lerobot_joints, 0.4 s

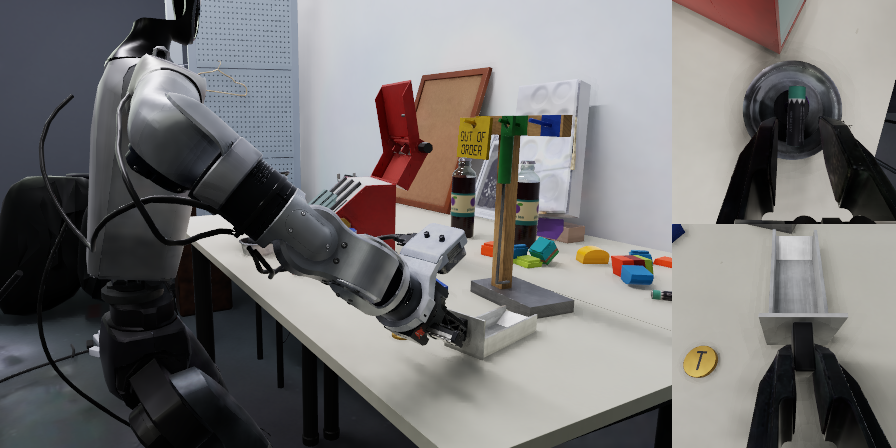R joints 12 -74 16 18 67 -10 28, 255 -357 28, 78 23 -58, 27 -96 -1, 12. L joints 7 85 -4 -18 -29 18 -56, 198 217 48, 13 -51 -85, -96 -29 2, 27. Camera -95 -803 259, 42 89 -19, 91 -42 -1
{"right_j1.pos": 11.9, "right_j2.pos": -74.5, "right_j3.pos": 16.5, "right_j4.pos": 18.3, "right_j5.pos": 67.4, "right_j6.pos": -9.6, "right_j7.pos": 27.7, "right_grip.pos": 14, "left_j1.pos": 6.9, "left_j2.pos": 85.0, "left_j3.pos": -4.4, "left_j4.pos": -17.6, "left_j5.pos": -29.4, "left_j6.pos": 17.7, "left_j7.pos": -56.1, "left_grip.pos": 33}

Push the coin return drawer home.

{"right_j1.pos": 21.4, "right_j2.pos": -81.8, "right_j3.pos": 11.7, "right_j4.pos": 10.1, "right_j5.pos": 70.4, "right_j6.pos": -11.8, "right_j7.pos": 28.7, "right_grip.pos": 0, "left_j1.pos": 14.9, "left_j2.pos": 90.1, "left_j3.pos": 6.4, "left_j4.pos": -17.5, "left_j5.pos": -34.6, "left_j6.pos": 16.6, "left_j7.pos": -59.5, "left_grip.pos": 34}
